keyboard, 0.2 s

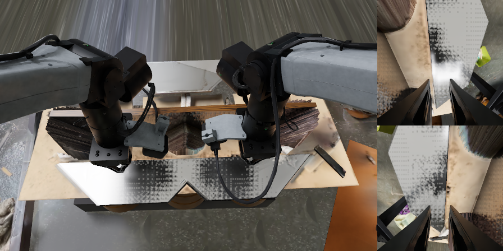R 132 505 220, 2 99 -12, -4 12 99, 35. L -133 508 206, -1 99 -13, 5 -13 -99, 37. Camera 547, 1 87 49, 100 -1 0

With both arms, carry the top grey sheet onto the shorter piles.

R> f5 x1 L> d1 f4 w1 x1
